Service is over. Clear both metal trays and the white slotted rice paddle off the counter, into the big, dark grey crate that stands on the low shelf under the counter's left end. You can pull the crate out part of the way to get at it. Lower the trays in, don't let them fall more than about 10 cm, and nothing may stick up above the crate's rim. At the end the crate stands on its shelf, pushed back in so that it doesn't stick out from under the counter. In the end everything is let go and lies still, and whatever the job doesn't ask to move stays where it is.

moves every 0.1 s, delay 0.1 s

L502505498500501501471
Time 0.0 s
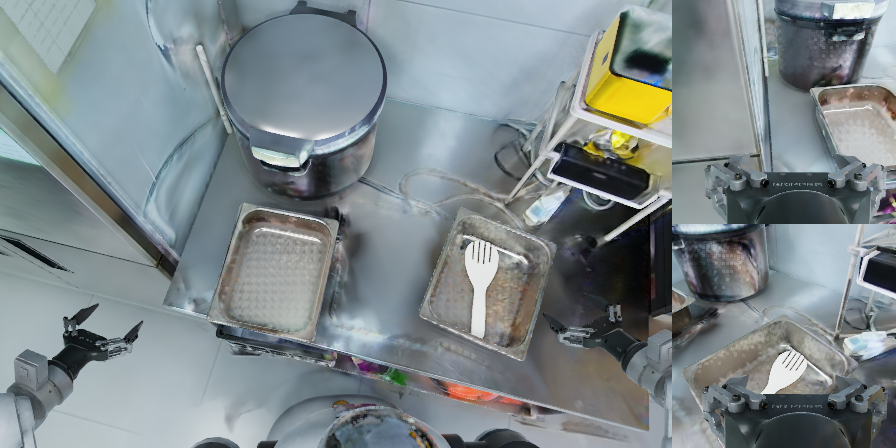C567 R618752313465561571591503542102e622712173 L388750306526559576594501467102e399715164

L505511497500502503471
L506512496499502503479e500479494
L506511496499502502494e498473495
L506513496499503503500
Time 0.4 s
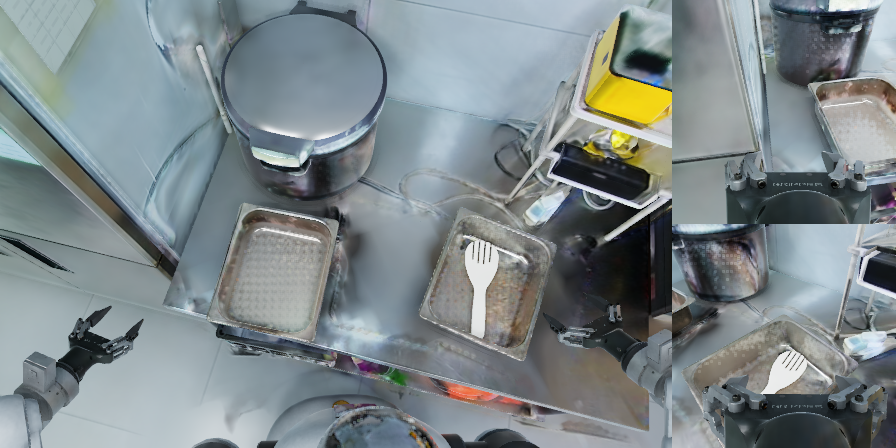C567 R618752313465561571591503542102e622712173 L390754305526560575594504465074e400712163

L508514497499503503500
L507514496499503503500
L507513495500503503500e501488497
L506513495500502503500e501488497
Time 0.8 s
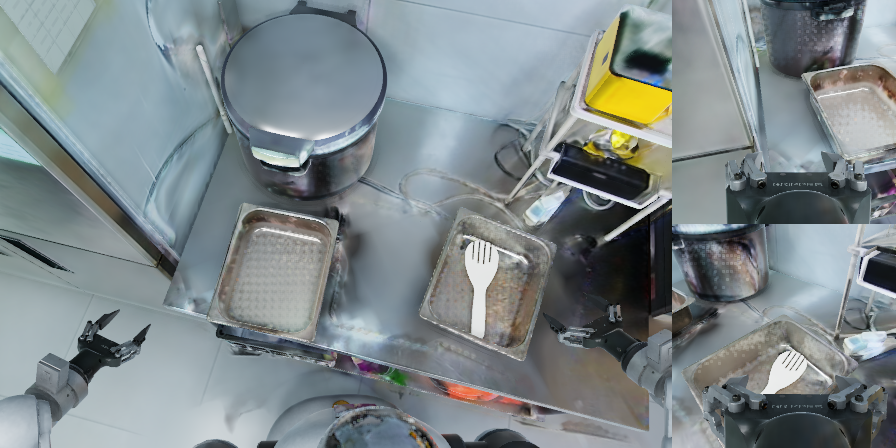C567 R618752313465561571591503542102e622712173 L392759304526562574592508461073e400708162

L507514495499502503500
L506510497
L506510497499502502500
L505512496499502503500
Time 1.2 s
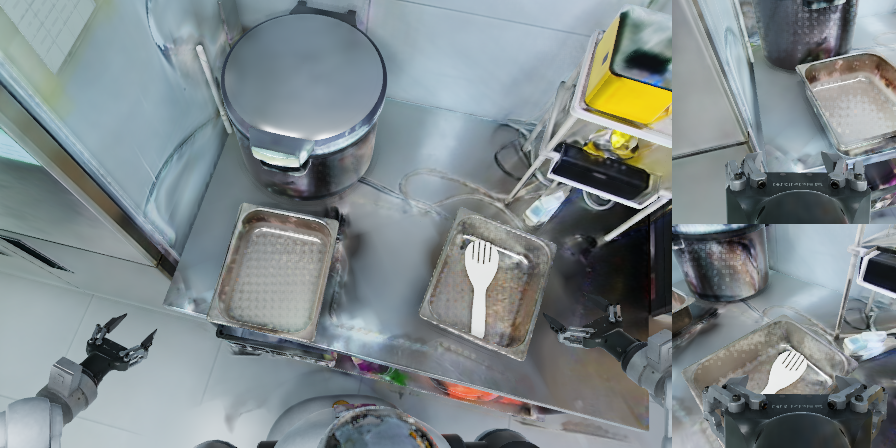C567 R618752313465561571591503542102e622712173 L394763302525564573590511459073e401705161

L507514496499503503500
L507514495500503503500
L507513496500502503500e504507498
L507513495499502503500e504509498
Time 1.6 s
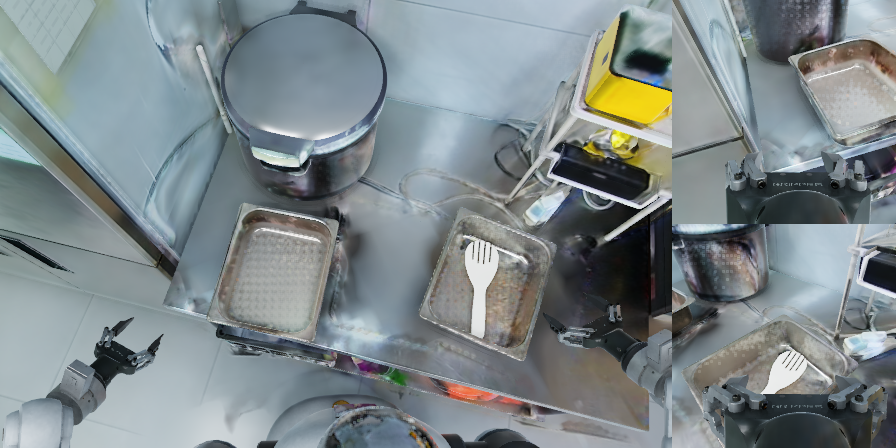C567 R618752313465561571591503542102e622712173 L396769301525566571588515455073e401704161

L508512496499503502500
L506509497
L506510498500502502500
L506512497500503504500
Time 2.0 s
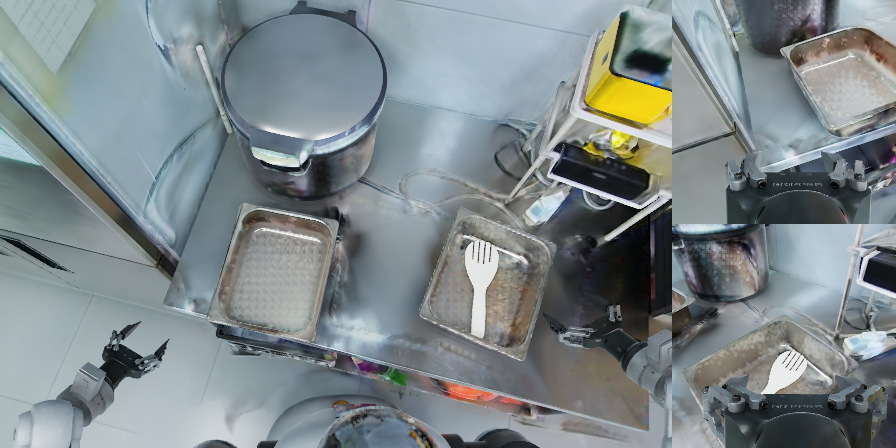C567 R618752313465561571591503542102e622712173 L399773300525567570586518453073e402706161

L508513496499503503500
L507513496499502503500e503505499
L508513496500503503500e503506499
L508512497500503502500
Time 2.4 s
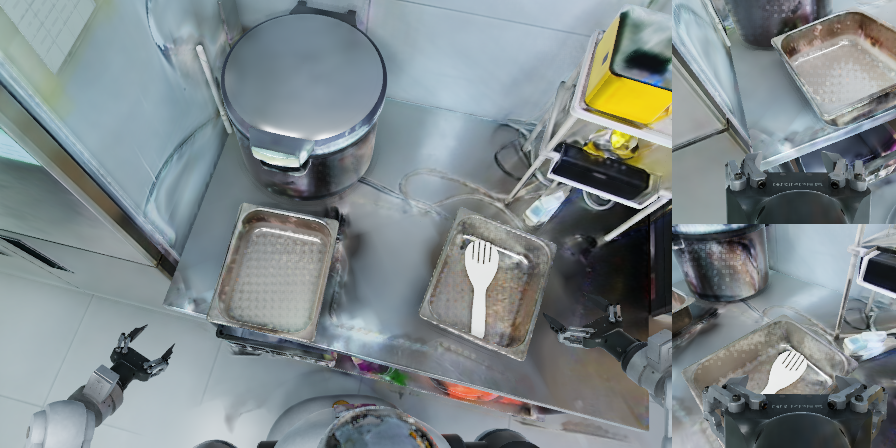C567 R618752313465561571591503542102e622712173 L401779298524569568583522449073e402707160

L507513497500502503500
L506510498
L507510497499502501500
L506512497499503503500
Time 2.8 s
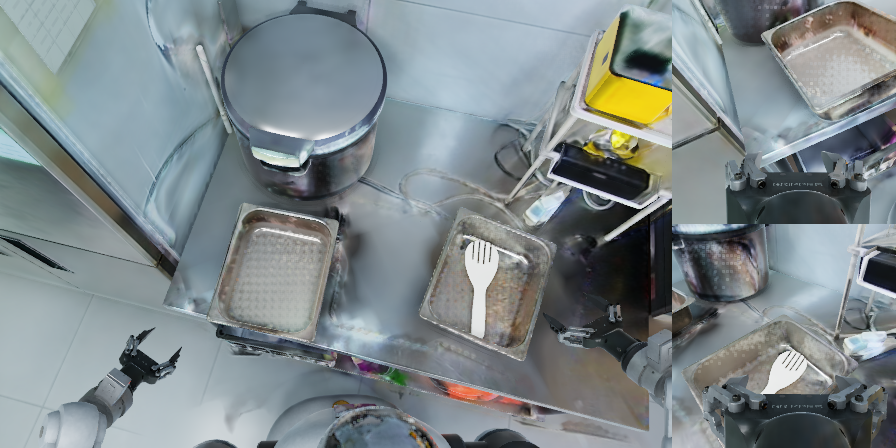C567 R618752313465561571591503542102e622712173 L403783297523570567581524447073e402707160

L507513497500503503500
L508513497500503503500e500504501
L508513497499503503500
L508512498500503502500
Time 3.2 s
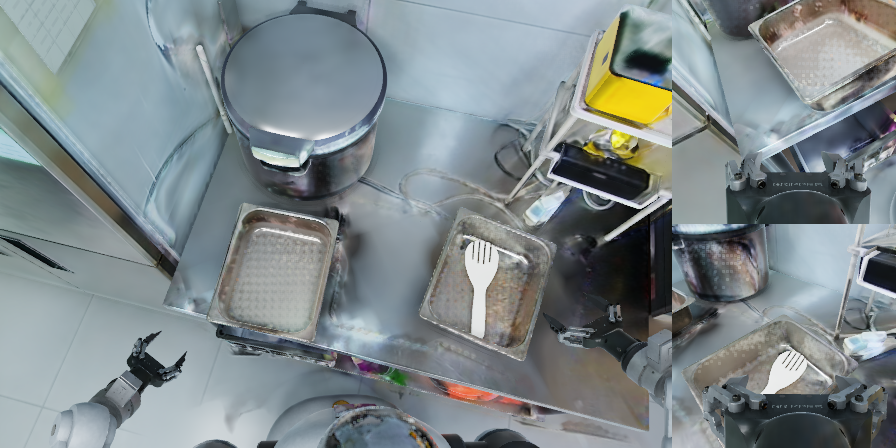C567 R618752313465561571591503542102e622712173 L406789296522572566578528443073e402707161

L508513498500503503500
L505510498
L507509498499502502500
L507511499499503503500
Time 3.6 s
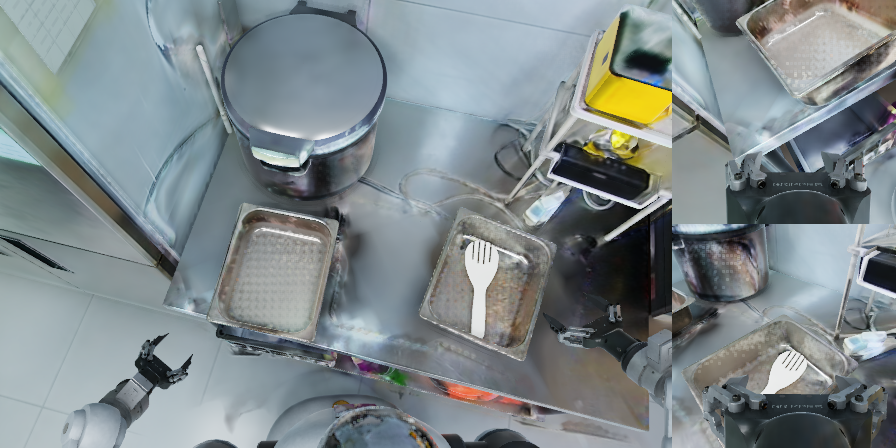C567 R618752313465561571591503542102e622712173 L408793295521573565575530441073e401707161

L508513498500503502500
L507514498500503502500
L507514498499503503500
L507513499499503503500
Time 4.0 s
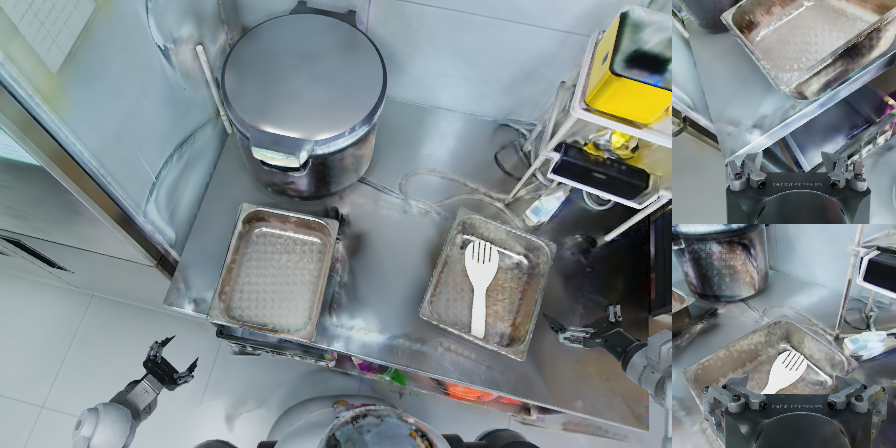C567 R618752313465561571591503542102e622712173 L410799295521575563571533438073e399707163

L508513498500503503500
L506510499500502502500
L507509499500502502500
L506511500500503503500
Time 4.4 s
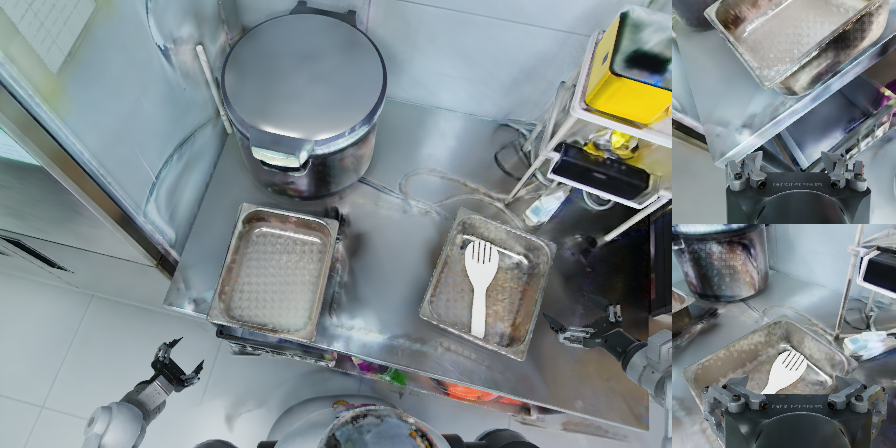C567 R618752313465561571591503542102e622712173 L413803294520576562567536435073e397708165

L508513499499503502500
L506514499499503503500
L506514498499503503500
L507514498500503503500
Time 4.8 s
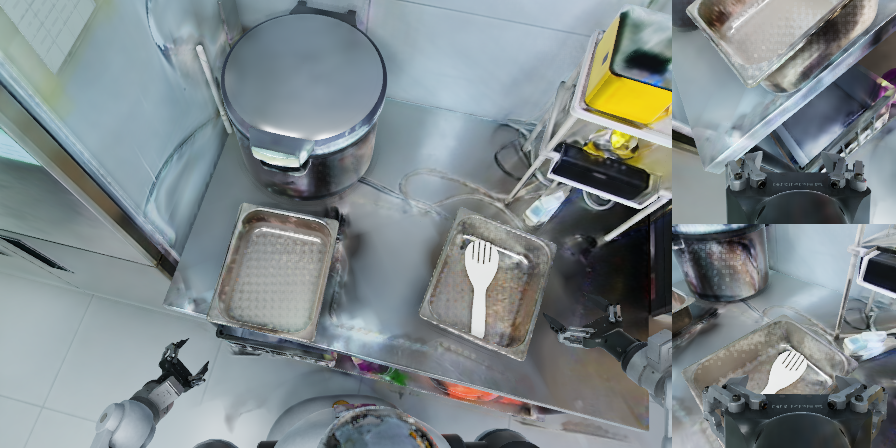C567 R618752313465561571591503542102e622712173 L415808294519577561563538432073e394709167

L506514499500503503500
L505511499
L504510500499502502500
L505512500499503503500
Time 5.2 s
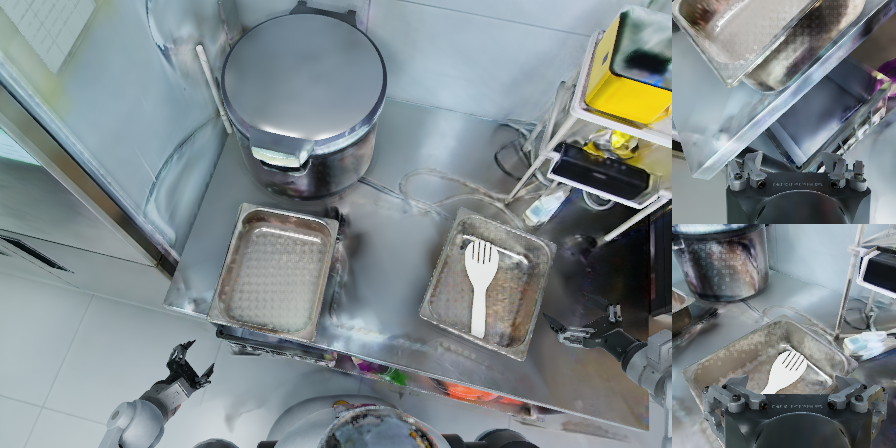C567 R618752313465561571591503542102e622712173 L418813294519578560559540430073e392710170

L507513500500503503500
L506514499500503503500
L507514499499503503500
L506514500499503503500
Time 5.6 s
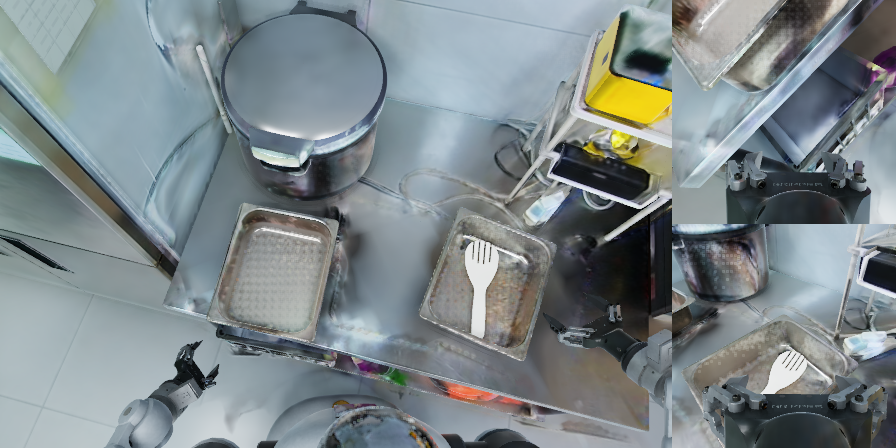C567 R618752313465561571591503542102e622712173 L420818294518579558554542427073e389712173

L507514500500503503500
L504511499500502502500e498507504
L505510499499502502500
L505512500499503503500
